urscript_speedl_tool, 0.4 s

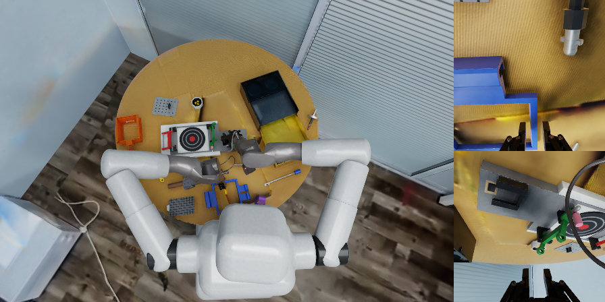R 2 1067 428, -31 75 59, -89 0 -46, 20. L -13 1205 248, 20 98 4, -21 0 98, 22. Camera 1227, 0 95 31, 100 0 0

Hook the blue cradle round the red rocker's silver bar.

speedl(in_tool([0.000, 0.000, 0.000, 0.00, 0.00, 0.00]), a=5) # right
rq_move(186) # right
speedl(in_tool([0.000, 0.000, 0.016, 0.00, -0.01, 0.00]), a=5) # left
rq_move(255) # left
